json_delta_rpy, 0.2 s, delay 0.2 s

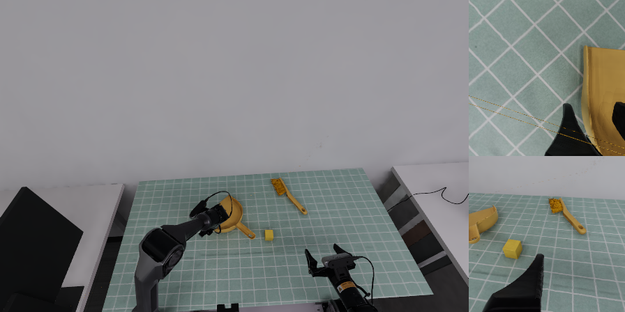R 174 -274 159, 92 12 -37, 13 -99 -1, 100. L 346 135 43, 26 23 -94, 74 -67 4, 41. Camera -91 26 972, 67 -1 -74, -5 -100 -3

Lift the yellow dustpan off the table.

{"left": {"position": {"x": 0.1, "y": 0.2, "z": 0.1}, "rotation": {"roll": -0.1, "pitch": 0.0, "yaw": -0.2}, "grip": 0.14}}
